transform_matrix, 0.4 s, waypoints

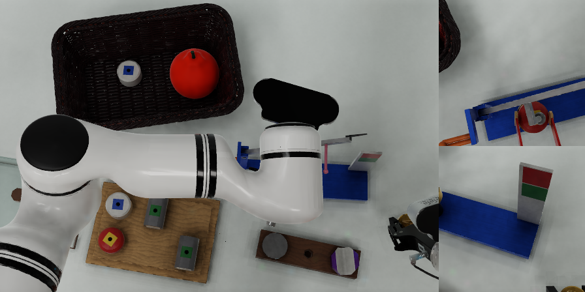R 270 -245 51, 47 15 -87, 30 -95 0, 28. L 303 -39 133, 17 -5 -98, -29 -96 0, 44. Camera 93 41 1025, 29 0 -96, 1 -100 0
right matrix: 0.831 0.298 0.469 0.270 0.260 -0.954 0.146 -0.245 0.491 0.000 -0.871 0.051; gripper: 0.028
left matrix: 0.941 -0.294 0.167 0.303 -0.289 -0.956 -0.050 -0.039 0.174 -0.002 -0.985 0.133; gripper: 0.044

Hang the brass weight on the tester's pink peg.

right matrix: 0.822 0.302 0.482 0.274 0.263 -0.953 0.150 -0.247 0.505 0.003 -0.863 0.059; gripper: 0.000
left matrix: 0.943 -0.291 0.162 0.303 -0.287 -0.957 -0.051 -0.039 0.170 0.002 -0.985 0.133; gripper: 0.043
